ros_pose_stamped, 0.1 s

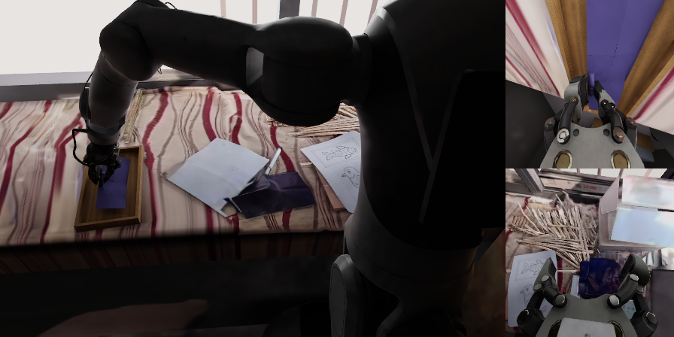R 455 -238 215, 79 13 -59, 17 -99 0, 121. L 295 710 46, -2 29 -96, 11 -95 -29, 8. Camera -444 343 795, 71 -5 -71, -7 -100 0
right_pose: {position: {x: 0.4547, y: -0.2381, z: 0.2150}, orientation: {x: -0.889, y: -0.077, z: -0.449, w: 0.037}}
right_gripper: {position: 0.1206}
left_pose: {position: {x: 0.2946, y: 0.7100, z: 0.0463}, orientation: {x: -0.987, y: -0.055, z: 0.004, w: 0.148}}
left_gripper: {position: 0.0084}

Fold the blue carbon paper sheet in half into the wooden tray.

left_pose: {position: {x: 0.2933, y: 0.7087, z: 0.0414}, orientation: {x: -0.988, y: -0.052, z: 0.010, w: 0.146}}
left_gripper: {position: 0.0000}
